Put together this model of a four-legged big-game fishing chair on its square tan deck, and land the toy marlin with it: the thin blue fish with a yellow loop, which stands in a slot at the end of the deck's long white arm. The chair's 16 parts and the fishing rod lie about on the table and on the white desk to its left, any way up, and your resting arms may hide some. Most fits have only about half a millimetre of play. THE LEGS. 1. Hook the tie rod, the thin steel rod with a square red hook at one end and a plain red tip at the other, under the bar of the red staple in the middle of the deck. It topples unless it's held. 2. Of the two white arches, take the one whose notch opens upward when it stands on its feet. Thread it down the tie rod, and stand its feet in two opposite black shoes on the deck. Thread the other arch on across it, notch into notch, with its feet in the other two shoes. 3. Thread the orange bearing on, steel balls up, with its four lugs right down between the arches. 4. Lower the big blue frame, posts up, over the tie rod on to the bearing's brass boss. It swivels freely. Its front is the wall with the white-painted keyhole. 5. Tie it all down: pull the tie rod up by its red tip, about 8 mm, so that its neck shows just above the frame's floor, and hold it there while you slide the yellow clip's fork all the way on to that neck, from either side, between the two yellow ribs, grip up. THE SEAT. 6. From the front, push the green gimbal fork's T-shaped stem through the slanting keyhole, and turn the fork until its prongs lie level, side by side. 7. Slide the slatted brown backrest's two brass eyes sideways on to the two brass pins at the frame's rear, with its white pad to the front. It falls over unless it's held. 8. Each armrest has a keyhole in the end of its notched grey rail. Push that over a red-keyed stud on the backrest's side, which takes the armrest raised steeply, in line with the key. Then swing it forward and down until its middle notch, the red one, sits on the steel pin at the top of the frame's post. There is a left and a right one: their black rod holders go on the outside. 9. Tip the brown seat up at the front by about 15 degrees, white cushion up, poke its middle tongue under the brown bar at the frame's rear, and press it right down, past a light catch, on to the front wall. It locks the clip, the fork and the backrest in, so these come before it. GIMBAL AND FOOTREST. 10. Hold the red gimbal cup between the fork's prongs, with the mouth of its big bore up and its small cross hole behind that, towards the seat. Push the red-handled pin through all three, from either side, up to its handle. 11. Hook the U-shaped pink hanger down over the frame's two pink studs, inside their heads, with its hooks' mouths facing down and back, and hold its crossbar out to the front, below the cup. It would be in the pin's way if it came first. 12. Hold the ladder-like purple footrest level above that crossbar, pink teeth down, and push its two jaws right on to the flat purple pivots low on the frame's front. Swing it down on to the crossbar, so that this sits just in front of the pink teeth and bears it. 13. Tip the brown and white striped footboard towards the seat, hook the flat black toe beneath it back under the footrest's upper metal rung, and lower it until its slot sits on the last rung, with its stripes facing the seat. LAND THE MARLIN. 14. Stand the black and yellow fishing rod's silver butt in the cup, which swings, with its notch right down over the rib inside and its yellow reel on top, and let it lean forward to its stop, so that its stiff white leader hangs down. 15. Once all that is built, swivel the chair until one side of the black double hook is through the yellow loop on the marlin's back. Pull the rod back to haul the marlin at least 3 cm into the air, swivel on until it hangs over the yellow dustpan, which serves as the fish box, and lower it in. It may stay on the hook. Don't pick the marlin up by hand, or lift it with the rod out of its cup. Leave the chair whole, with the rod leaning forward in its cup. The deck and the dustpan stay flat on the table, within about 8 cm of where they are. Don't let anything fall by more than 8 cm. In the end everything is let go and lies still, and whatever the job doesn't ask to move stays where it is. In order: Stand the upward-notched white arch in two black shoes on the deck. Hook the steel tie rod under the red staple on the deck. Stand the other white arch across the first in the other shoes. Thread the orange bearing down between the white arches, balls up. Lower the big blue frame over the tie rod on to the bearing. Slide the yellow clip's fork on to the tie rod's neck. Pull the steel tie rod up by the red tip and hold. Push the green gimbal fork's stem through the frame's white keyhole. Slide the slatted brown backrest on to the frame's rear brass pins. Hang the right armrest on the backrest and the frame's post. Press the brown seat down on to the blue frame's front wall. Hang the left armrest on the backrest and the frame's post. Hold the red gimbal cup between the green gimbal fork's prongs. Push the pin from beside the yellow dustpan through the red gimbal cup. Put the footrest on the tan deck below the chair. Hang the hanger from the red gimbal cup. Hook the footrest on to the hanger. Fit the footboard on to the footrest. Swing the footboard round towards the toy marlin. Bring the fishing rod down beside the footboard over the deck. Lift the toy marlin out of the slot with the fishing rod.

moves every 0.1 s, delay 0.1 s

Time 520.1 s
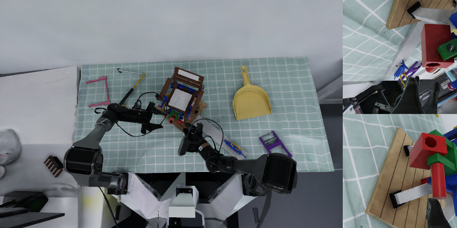C572 R501736310453548574528428564026 L477732317580560502535450579054

hold
hold
hold
R507492495500501502500 L497496498502502502500
R514484489500502504500 L493492496505503503500
R525477491499504507540 L493491494508505504500
